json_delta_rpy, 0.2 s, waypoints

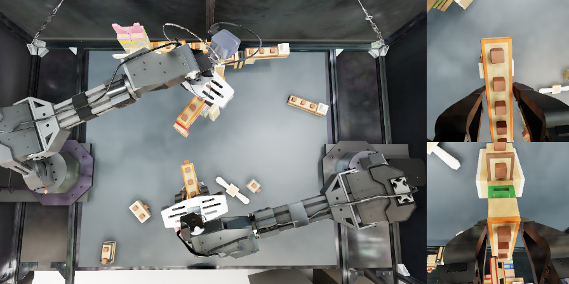R -46 43 156, 35 12 -93, -24 97 3, 31. L 193 11 224, 10 -15 -98, -61 -79 6, 31. Camera 0 0 850, 11 -2 -99, 0 -100 2

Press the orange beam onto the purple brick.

{"right": {"position": {"x": 8.7, "y": 3.4, "z": 2.0}, "rotation": {"roll": -1.7, "pitch": 1.0, "yaw": 1.0}, "grip": 0.00}, "left": {"position": {"x": -3.6, "y": 10.3, "z": 19.3}, "rotation": {"roll": -3.0, "pitch": -0.3, "yaw": 10.1}, "grip": 0.00}}
